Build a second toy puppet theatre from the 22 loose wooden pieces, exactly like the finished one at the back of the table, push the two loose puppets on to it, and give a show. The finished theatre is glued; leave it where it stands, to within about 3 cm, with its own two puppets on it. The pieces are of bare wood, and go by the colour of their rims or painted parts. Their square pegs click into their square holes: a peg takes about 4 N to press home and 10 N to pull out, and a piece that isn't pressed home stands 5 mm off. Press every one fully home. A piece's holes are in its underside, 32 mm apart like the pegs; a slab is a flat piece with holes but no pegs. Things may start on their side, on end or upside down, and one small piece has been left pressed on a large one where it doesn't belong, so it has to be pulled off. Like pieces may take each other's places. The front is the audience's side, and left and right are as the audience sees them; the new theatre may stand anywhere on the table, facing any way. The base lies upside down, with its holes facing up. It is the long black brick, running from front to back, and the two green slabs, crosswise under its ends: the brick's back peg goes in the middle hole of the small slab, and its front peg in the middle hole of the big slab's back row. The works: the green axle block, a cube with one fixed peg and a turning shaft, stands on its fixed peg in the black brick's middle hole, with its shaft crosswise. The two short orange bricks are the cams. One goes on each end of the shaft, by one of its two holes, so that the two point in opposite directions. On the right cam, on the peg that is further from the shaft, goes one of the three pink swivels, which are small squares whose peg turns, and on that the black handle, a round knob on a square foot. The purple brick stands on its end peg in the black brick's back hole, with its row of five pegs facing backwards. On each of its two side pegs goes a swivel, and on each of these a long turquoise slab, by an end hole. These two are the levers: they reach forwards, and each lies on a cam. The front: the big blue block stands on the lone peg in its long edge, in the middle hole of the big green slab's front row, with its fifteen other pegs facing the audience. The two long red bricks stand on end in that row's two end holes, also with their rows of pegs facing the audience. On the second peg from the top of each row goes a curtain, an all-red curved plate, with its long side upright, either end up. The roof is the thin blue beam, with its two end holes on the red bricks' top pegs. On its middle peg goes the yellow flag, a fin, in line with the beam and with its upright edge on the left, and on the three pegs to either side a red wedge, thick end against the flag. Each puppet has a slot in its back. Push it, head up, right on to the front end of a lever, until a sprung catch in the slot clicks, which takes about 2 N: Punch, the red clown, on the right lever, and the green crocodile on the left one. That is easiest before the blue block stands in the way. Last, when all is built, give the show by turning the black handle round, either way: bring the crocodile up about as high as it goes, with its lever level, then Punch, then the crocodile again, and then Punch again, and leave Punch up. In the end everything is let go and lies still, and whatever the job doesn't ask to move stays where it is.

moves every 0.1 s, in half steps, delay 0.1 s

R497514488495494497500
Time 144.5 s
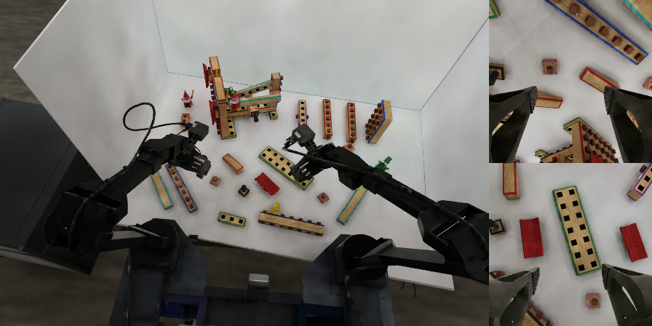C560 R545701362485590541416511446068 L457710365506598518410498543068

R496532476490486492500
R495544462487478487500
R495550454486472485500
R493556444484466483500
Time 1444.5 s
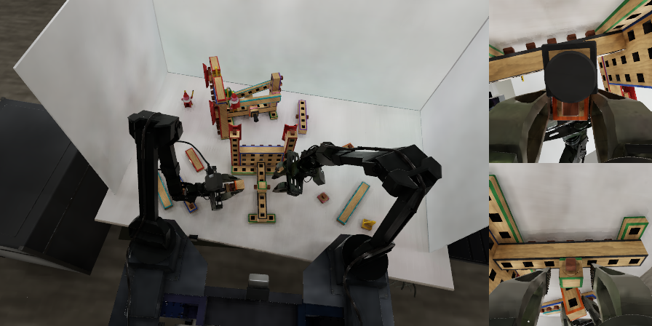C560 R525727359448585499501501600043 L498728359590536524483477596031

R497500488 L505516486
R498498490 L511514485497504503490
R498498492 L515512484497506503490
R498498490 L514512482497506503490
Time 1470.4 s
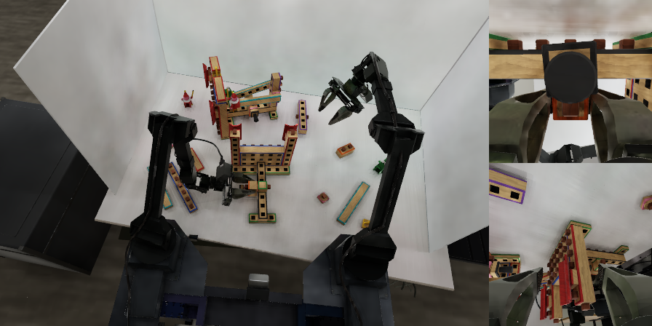C560 R571699411446579471463509592061 L510733360597524497503501600031

R559520515503498505500
R565528514504496507500
R552510512505498505500
R551514507503498503500
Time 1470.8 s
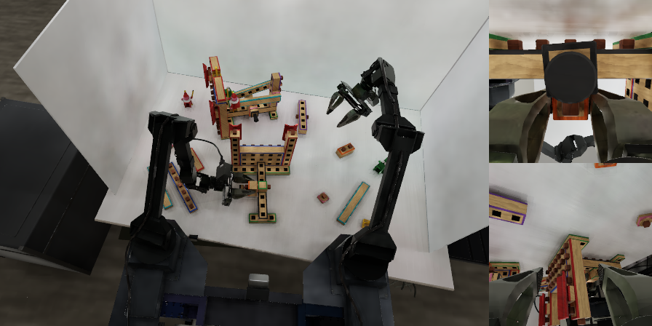C560 R580706412444577470461508592061 L510733360597524497503501600031

R555518506503498505500
R563532504504496507500
R552514504503500505500
R555516499503500505500
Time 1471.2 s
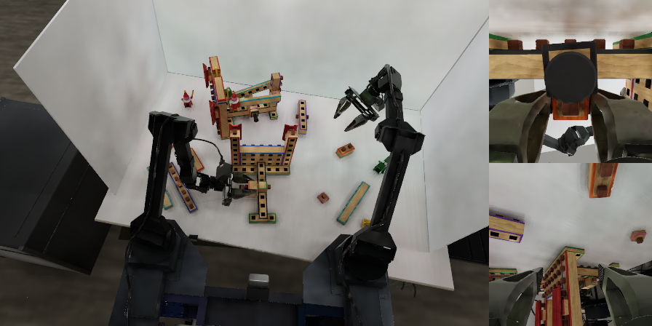C560 R589713413442575468459506591061 L510733360597524497503501600031

R555520499505498505500
R562530494504498507500
R549514497505500505500
R546510495505500503500
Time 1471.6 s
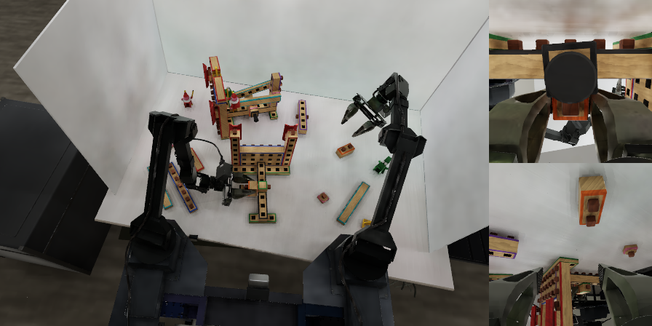C560 R598720412439572468458505590061 L510733360597524497503501600031

R539512493505498505500
R537514491505498505500
R536508494505498503500
R534502494
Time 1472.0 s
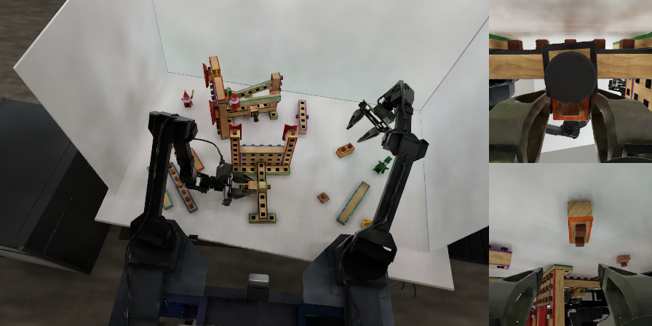C560 R604726410437570468457503590061 L510733360597524497503501600031

R526498496504500501500
R517494502
R511492502
R502490500
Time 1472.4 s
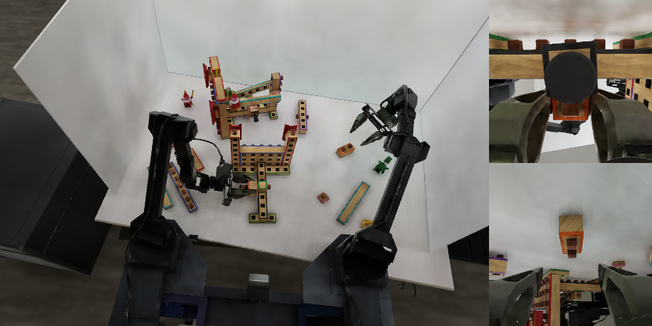C560 R607729409436570467457502590061 L510733360597524497503501600031

R498492499
R493492497504498501500
R496482501506498501500
R499472504506498499500
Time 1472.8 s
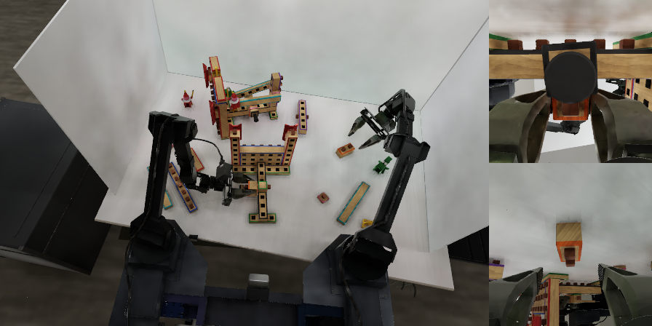C560 R606733407435569467457502590061 L510733360597524497503501600031

R503468505506500499500
R502464508506500499500
R502464508508500498500
R504464507508500498500
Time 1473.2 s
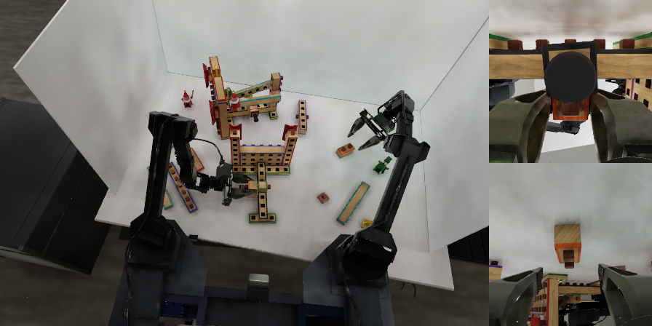C560 R606733407435568467457503590061 L510733360597524497503501600031

R502464510507500496500
R504464509507500496500
R504464509508500498500
R502462510506500499500
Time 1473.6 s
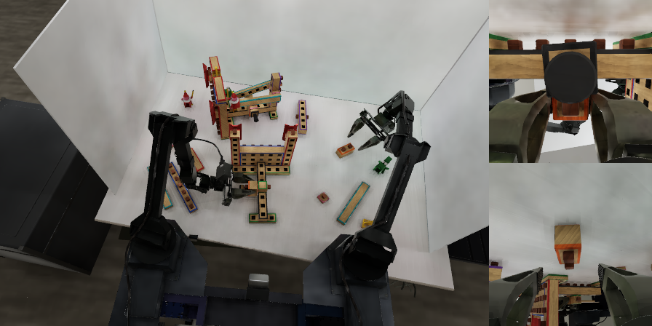C560 R606734407435569467457502590061 L510733360597524497503501600031

R502462508506500499500
R502464510508498498500
R502466510508500498500
R503464512508500498500
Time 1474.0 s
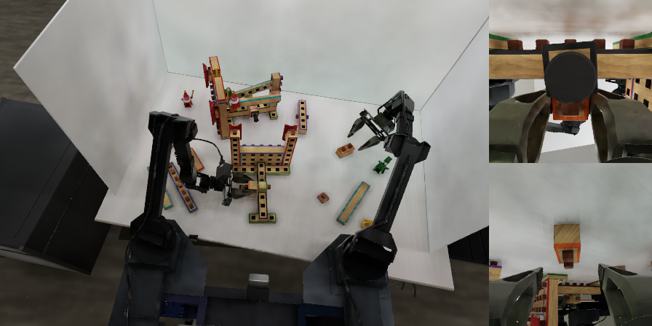C560 R606733407435568467457503590061 L510733360597524497503501600031

R502464510508500498500
R502464510508500498500
R504464509508500498500
R504464509508500498500
R506462509508500498500
R504464509507498496500
R504462509506500499500
R504462509506500499500
R502464510508500498500
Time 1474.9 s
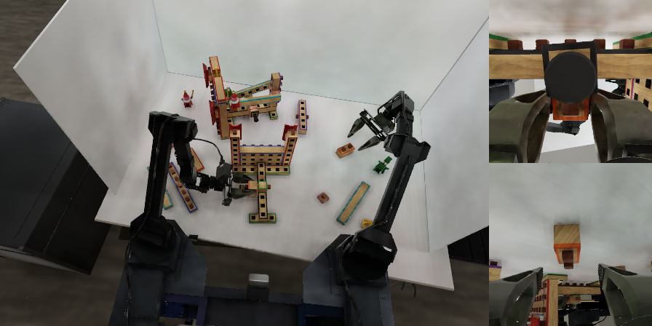C560 R606733406435568467457503590061 L510733360597524497503501600031

R503466512508500498500
R503464512507500496500
R504464509508500498500
R504464509508500498500
R496464509508498498500
R492464508507498496500
